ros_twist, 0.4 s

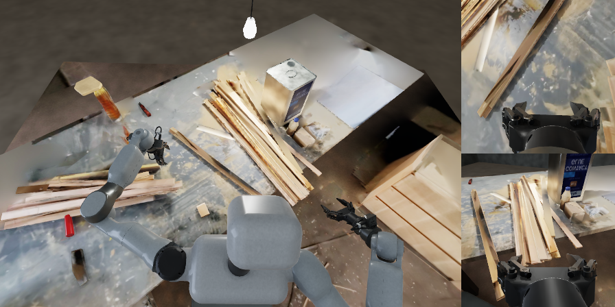R 295 -455 238, 74 29 -60, 38 -93 2, 89. L 592 388 150, 26 -20 -94, -96 5 -28, 89. Camera -86 39 1273, 53 -1 -85, 1 -100 2

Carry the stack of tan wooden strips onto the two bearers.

right_twist: {linear: {x: 0.000, y: 0.000, z: 0.000}, angular: {x: 0.00, y: 0.00, z: 0.00}}
right_gripper: {position: 0.089}
left_twist: {linear: {x: 0.130, y: -0.208, z: -0.081}, angular: {x: 0.48, y: 0.14, z: -0.67}}
left_gripper: {position: 0.089}
